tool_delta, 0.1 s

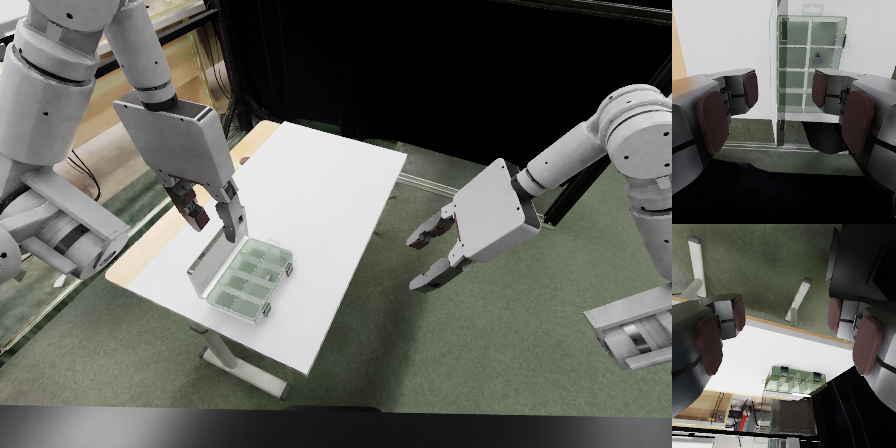R 193 624 397, -42 91 5, -11 1 -99, 101. L -241 526 419, 0 100 0, 93 0 -37, 71. Base. Head 0 50. Camera 717, 1 77 64, 100 -1 0

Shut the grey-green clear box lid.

R500500500500500500500 L501500517500500500499 B500500500 E500499
